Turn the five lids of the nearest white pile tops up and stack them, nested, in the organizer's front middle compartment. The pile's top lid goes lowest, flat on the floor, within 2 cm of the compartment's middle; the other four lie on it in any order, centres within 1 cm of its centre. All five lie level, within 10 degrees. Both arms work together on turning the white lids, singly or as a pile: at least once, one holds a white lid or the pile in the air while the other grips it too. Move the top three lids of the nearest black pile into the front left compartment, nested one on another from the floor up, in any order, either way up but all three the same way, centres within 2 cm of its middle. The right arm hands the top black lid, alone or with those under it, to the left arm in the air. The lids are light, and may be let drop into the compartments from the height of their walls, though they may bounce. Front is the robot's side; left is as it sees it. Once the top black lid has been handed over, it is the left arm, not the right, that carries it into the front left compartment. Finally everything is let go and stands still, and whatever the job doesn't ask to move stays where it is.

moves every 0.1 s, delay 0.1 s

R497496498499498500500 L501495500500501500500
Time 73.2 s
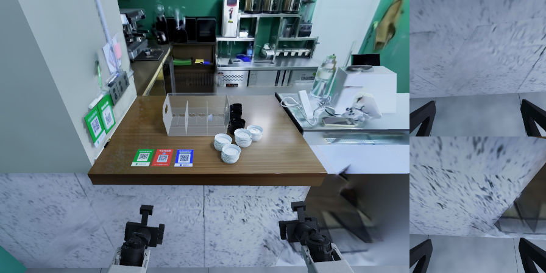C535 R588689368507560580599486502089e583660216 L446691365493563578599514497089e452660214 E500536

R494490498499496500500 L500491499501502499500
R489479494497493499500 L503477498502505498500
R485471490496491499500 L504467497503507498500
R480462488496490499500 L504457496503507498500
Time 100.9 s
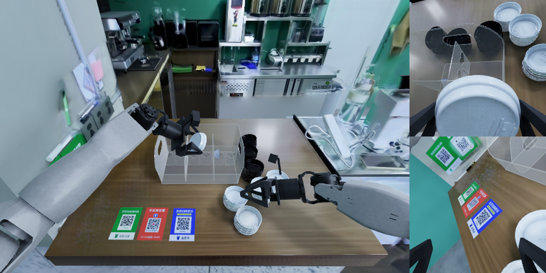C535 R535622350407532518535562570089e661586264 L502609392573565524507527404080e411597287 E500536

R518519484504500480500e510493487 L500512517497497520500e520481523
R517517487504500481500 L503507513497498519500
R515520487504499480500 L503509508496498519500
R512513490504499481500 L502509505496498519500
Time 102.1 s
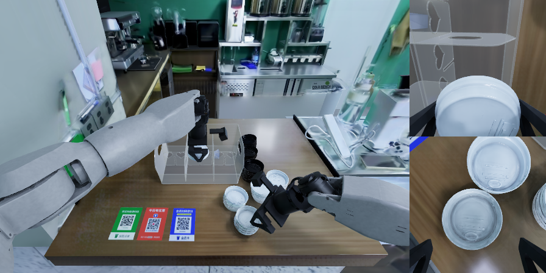C535 R547640343458586530564505577089e660582268 L500625398502599512501512401080e431576307 E500536

R495500504e498482512 L500501502
R497496510 L497503502
R496498509502501500500 L498503502
R497503504 L499503501
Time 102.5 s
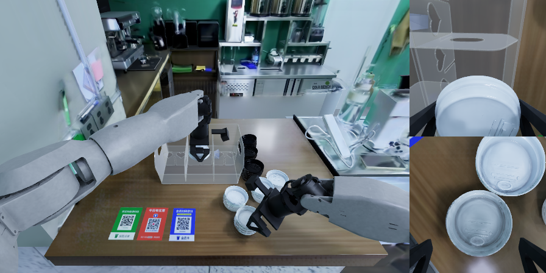C535 R545641343459587529563503578089e659578272 L501625399500599513501513401080e433575308 E500536

R496503502e497493507 L499504501e500494501
R497505502e497492507 L499505501e500494501
R498502501 L499502500
R498492506 L499498501
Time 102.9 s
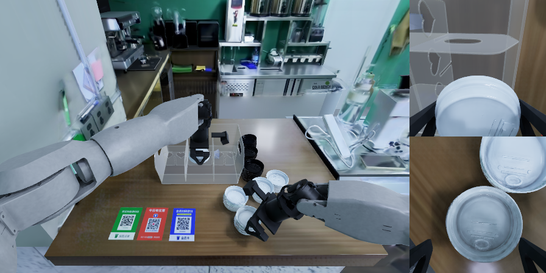C535 R543645342460587528563504577089e658577274 L501629398499599512501512401080e433575308 E500536

R499495504 L500496501
R500498501 L500497501
R500498501 L500497501
R500498501 L500497501
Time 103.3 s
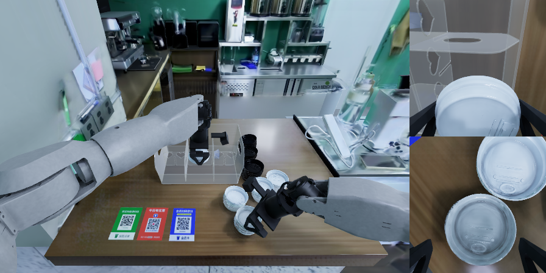C535 R543644343459587529563504577089e658577274 L501629398499599512501512401080e433575308 E500536

L500497501
hold
hold
hold
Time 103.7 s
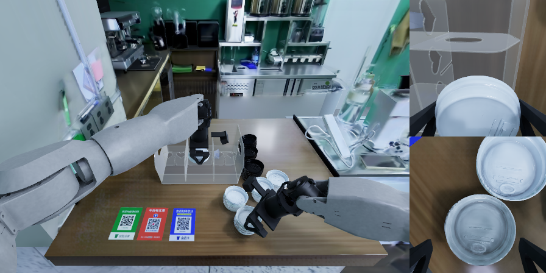C535 R543644343459587529563504577089e658577274 L501629399500599512501512401080e433575308 E500536

hold
R499501501 L500507501
R499503502 L501514502
R498506503 L501521502
R498508502 L504526500
R498508501 L504525499
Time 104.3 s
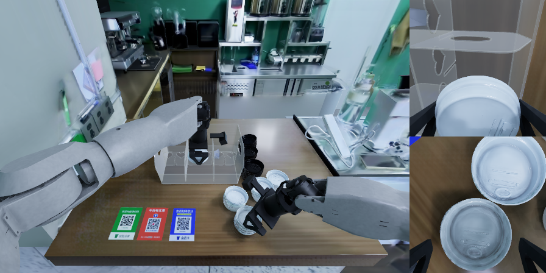C535 R543644345460586530564503577089e657577275 L500632401500599514502514401080e434576308 E500536

R498505500 L503517499
R498504500 L502512500
R498505499 L501511500
R498505499 L501511500
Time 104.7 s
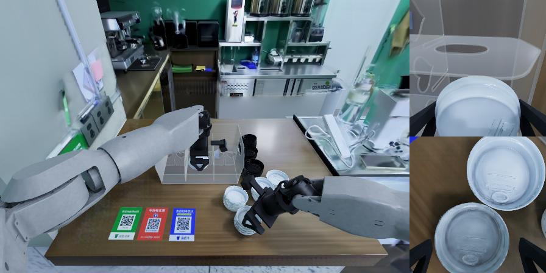C535 R543646347460586531564502577089e656577276 L500640401500599513501513401080e436580307 E500536

R498504499 L502509500
R498504499 L502509499
R499503499 L502507498
R498503498 L502507499
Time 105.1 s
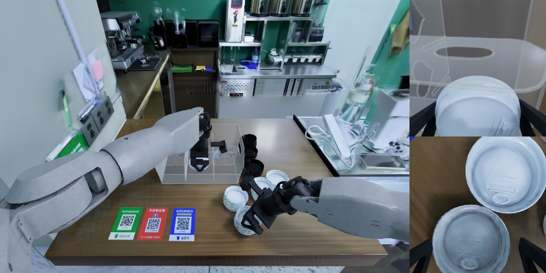C535 R542647347460586531564502577089e655578276 L500642402499599513501513401080e437581307 E500536

R498503498 L502508500
R499503498 L502506499
R500502499 L502504498
R500502498 L501501498
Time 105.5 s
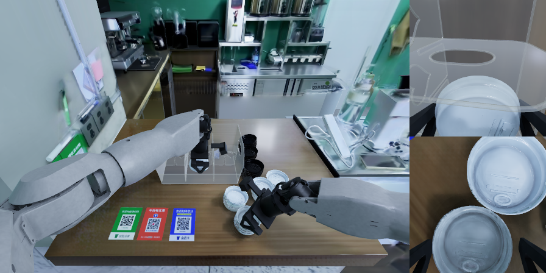C535 R542648347460586531564502577089e655578277 L501644402499599513501513401080e438582307 E500536

R499501498 L501501499
R499501498
L501501498
hold
hold
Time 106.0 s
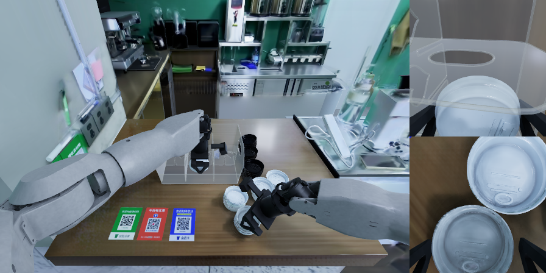C535 R542648347460586530564503577089e655579277 L501644402499599513501513401080e438582307 E500536

hold
hold
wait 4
R500498500500500499495 L500499500500500500514
R500498500500500499495 L500499500500500500505
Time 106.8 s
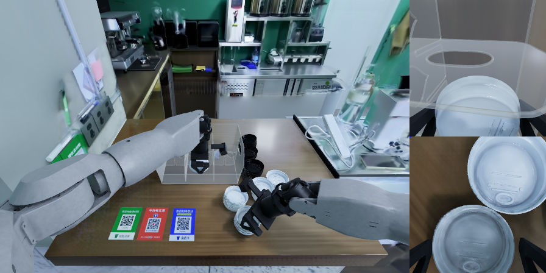C535 R542648347460586530564503577088e655579277 L501644402500599513501513401081e438582307 E500536

R500498500500500500492
R501498500500500500492
R501498501500500500492
R501498501500500500492
